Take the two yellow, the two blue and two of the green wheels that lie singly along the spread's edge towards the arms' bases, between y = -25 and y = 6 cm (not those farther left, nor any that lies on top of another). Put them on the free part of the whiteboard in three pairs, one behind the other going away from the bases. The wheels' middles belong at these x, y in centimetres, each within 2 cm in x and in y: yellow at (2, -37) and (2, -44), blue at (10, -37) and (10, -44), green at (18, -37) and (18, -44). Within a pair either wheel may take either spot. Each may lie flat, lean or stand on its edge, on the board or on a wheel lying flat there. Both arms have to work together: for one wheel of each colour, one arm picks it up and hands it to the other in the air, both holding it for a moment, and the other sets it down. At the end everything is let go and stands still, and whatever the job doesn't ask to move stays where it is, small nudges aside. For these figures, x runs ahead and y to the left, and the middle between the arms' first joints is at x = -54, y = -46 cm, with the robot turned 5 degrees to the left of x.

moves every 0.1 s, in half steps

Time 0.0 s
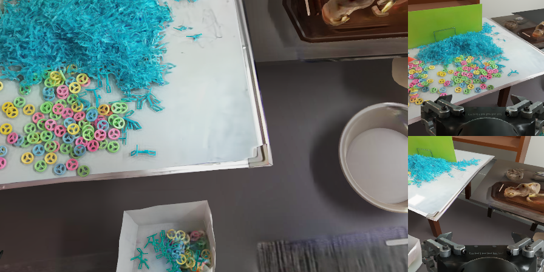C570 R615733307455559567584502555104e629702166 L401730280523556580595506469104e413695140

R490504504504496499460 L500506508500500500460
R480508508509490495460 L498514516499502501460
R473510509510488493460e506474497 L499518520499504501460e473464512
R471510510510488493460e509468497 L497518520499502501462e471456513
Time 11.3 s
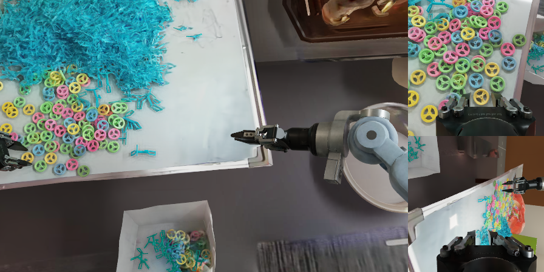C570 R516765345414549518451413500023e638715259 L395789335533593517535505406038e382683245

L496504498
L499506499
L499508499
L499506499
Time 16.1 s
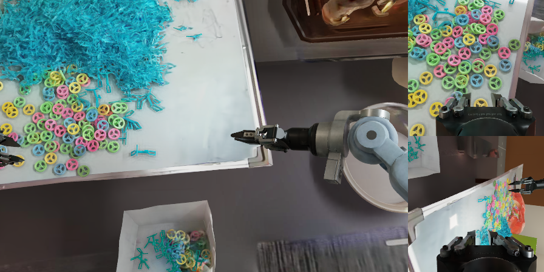C570 R516765345414549518451413500023e638715259 L394780334533593517534505406036e381679243

L489506494
L490506495
L487506495
L490506495
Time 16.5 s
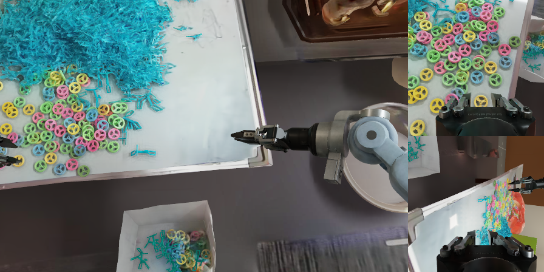C570 R516765345414549518451413500023e638715259 L392780334533593517534505406036e381679242

L490506495
L489504494
L489504494
L489506494
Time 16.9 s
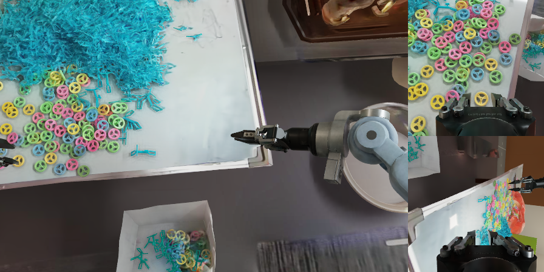C570 R516765345414549518451413500023e638715259 L390780333533593517534505406036e381679242

L490506495
L493506496
L496506496
L499504496
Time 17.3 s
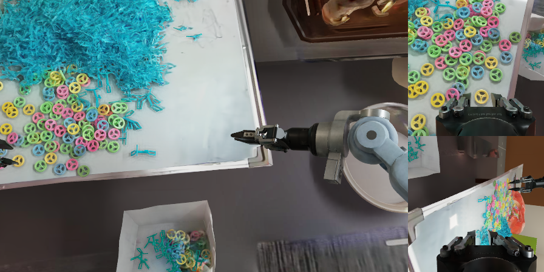C570 R516765345414549518451413500023e638715259 L389781333533593517534505406036e381679242

L497504497
L497504497
hold
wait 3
L500506500
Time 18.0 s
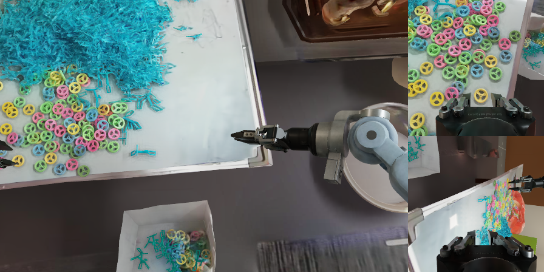C570 R516765345414549518451413500023e638715259 L389781333533593517535505406036e381680242

L500512500
L501514501
L501512501
L501510501
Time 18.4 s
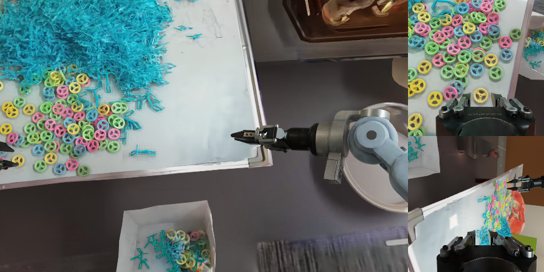C570 R516765345414549518451413500023e638715259 L389784333533593517535505406036e381680243

L500510500
L500510500
L499510501
L500510503
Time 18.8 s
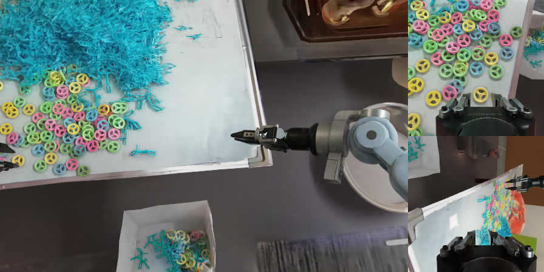C570 R516765345414549518451413500023e638715259 L389786333533593517535505406036e381681243

L500510503
L501510501
L500510500
L500510500
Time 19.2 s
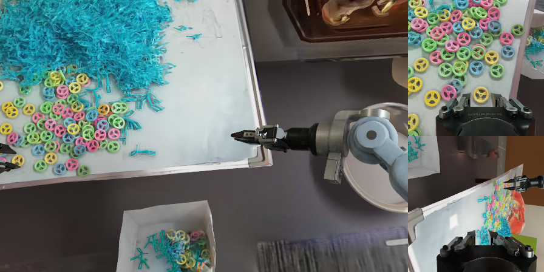C570 R516765345414549518451413500023e638715259 L389788332533593517535505406037e382682244

L500506500
L501504501
L500504503
L500504503499500501483
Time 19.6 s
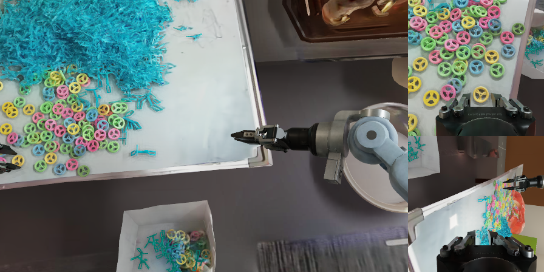C570 R516765345414549518451413500023e638715259 L389789333533593517535505406034e382682244

L500502503499500501483
L501500501500500500487
L499500499500500500494
L499500499500500500494
L500500500500500500494
L500500500500500500504
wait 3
L500488500
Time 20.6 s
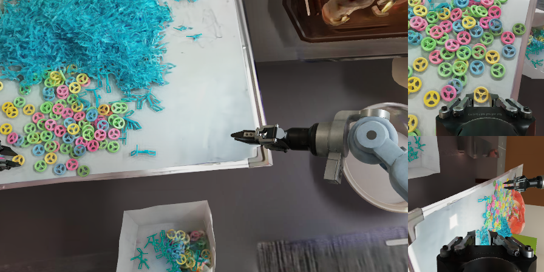C570 R516765345414549518451413500023e638715259 L389789333533593517535504406026e382682245

L500476500
L500468503
L500466503
L501466504
